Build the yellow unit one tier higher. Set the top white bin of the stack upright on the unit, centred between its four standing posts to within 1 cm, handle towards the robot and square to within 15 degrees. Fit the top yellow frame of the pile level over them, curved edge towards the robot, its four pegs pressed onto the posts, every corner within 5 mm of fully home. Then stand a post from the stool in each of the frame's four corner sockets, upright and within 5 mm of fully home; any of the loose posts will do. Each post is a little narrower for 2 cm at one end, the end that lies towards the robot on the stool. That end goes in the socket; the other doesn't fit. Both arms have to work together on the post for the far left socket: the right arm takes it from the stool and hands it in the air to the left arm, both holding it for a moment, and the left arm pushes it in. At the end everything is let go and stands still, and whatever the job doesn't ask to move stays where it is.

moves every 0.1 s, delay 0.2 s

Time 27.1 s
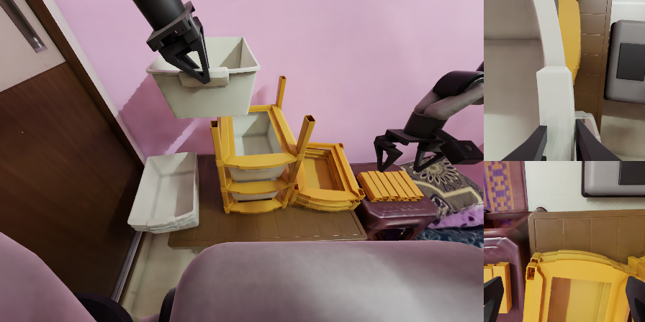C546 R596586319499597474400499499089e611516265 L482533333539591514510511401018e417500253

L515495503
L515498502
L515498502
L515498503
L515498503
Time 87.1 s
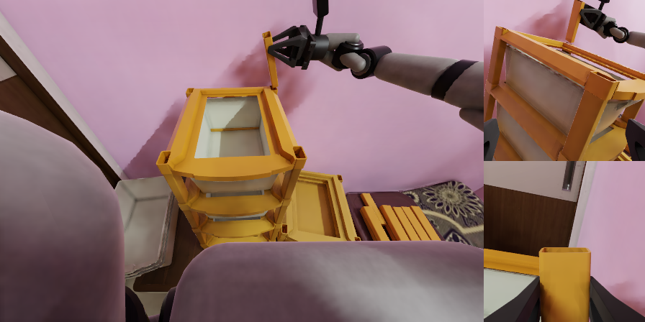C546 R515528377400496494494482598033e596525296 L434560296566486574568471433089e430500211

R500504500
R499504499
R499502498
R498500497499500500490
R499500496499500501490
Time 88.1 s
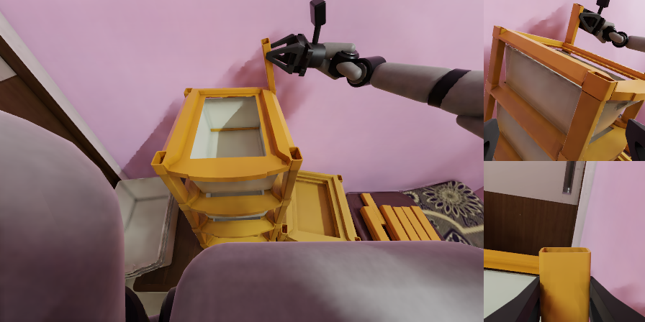C546 R515530376401491494495486599033e596527295 L434560296566486574568471433089e430500211

R506499503497499504490
R507499504497499505490
R507499504497499505490
R506500504497500504490
R504500503498500503490
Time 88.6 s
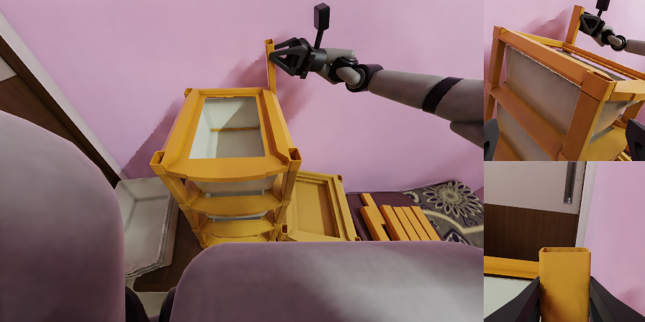C546 R517531377402483493494490599033e597530296 L434560296566486574568471433089e430500211

R505499504497500503490
R505499504497499504490
R506500504497499505490
R506501504497500505490
R506501504496500505490
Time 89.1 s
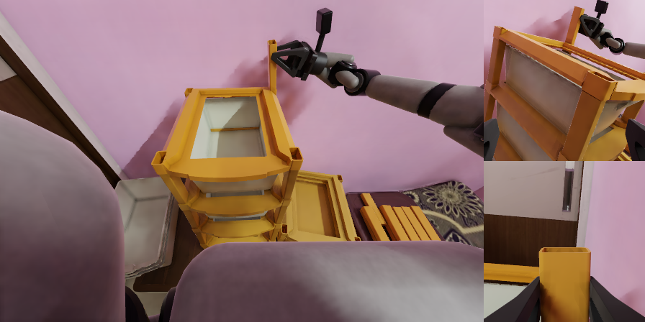C546 R519531379403477493495493600033e596533297 L434560296566486574568471433089e430500211

R507500505496500505490
R505499504498499504490
R504501503498499503490
R504502502498499503490
R505503502497500504490
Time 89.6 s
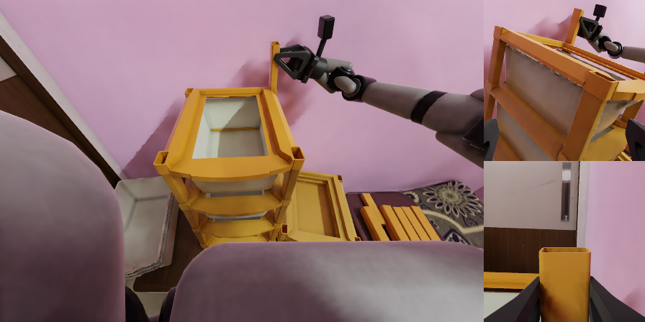C546 R520532380404471494495497600033e596536297 L434560296566486574568471433089e430500211

R504503502498500503490
R502502501
hold
hold
R502501501
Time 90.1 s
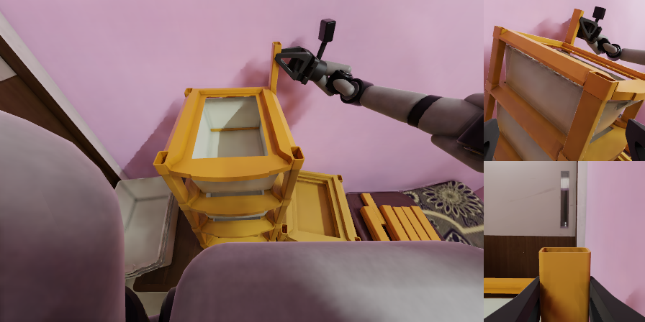C546 R521532381406467495495499600033e595537297 L434560296566486574568471433089e430500211

R502501501
hold
hold
hold
R500500500500500500521
R500500500500500500521
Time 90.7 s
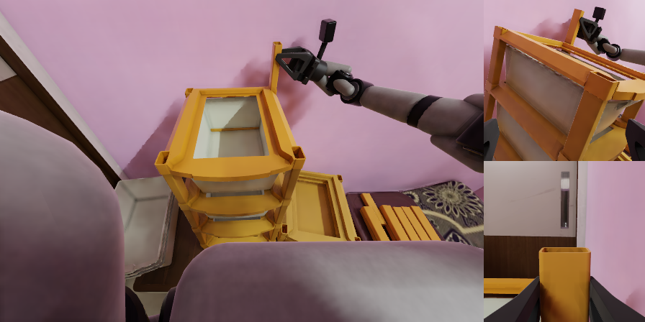C546 R522532381406467495495499600033e595537298 L434560296566486574568471433089e430500211

R500499500500500500516
R500498500
R500498500
hold
hold
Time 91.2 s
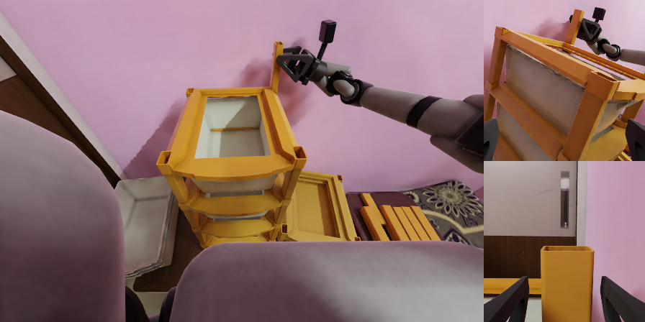C546 R522533381406467495495499600052e596538297 L434560296566486574568471433089e430500211

R514503499
R529506497
R539510498
R529507501
R523503493494505495500
R524501483490507491500
R524499487493507492500
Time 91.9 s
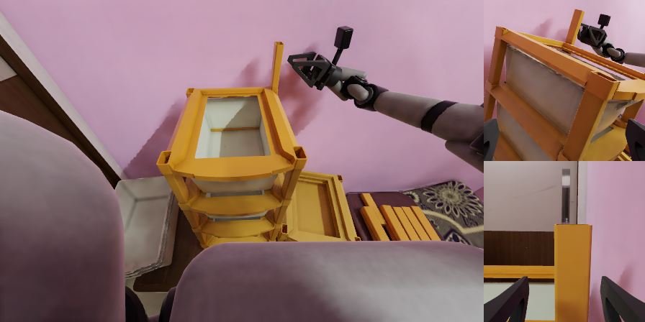C546 R533536379405469496495502600052e601535292 L434560296566486574568471433089e430500211

R526497487494508492500
R523499480491508491500
R519498482493506492500
R525496485493508492500
R524498479490508491500
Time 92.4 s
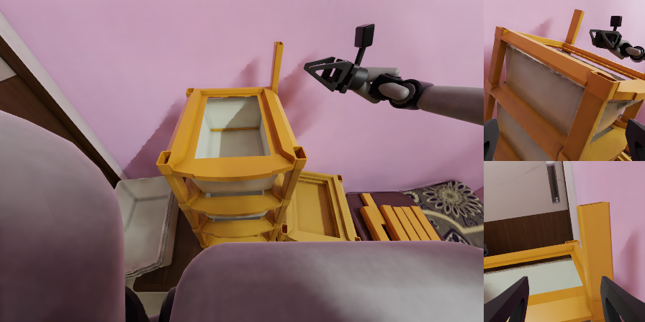C546 R545537370402485511508516598052e611524278 L434560296566486574568471433089e430500211

R519499482492506492500
R524497485494508492500
R523502480491508491500
R519502483493506493500
R522503486494507492500
